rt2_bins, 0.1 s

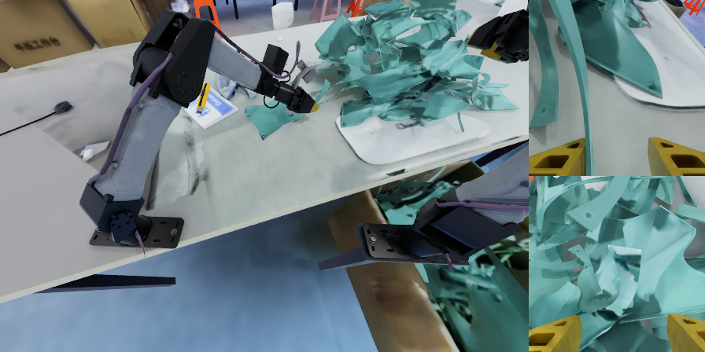R 479 -550 190, 84 9 -54, -10 -94 -32, 53. L 422 -134 42, -8 -93 -36, -92 -7 39, 33. Camera -87 1 415, 52 4 -85, 4 -100 -2

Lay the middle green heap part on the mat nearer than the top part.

0 128 128 128 128 127 128 111 128 128 128 128 128 128 164
